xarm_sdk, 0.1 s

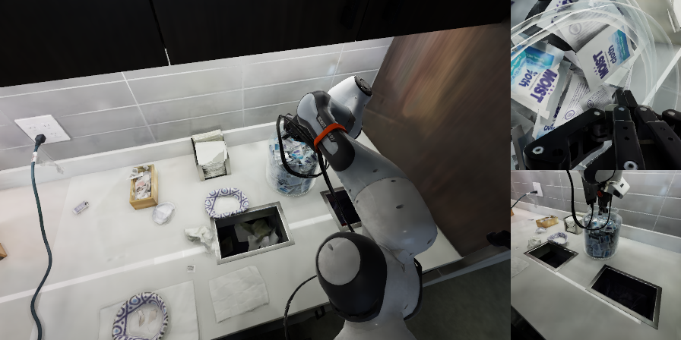R 758 -249 220, 38 41 -83, 56 61 56, 3. Camera 143 -2 855, 60 -13 -79, -20 -98 0
arm.set_servo_cartesian([757.7, -249.0, 219.9, 145.7, 0.2, 137.6])
arm.set_gripper_position(30)

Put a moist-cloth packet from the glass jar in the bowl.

arm.set_servo_cartesian([753.8, -252.3, 222.9, 146.1, 0.3, 137.6])
arm.set_gripper_position(0)
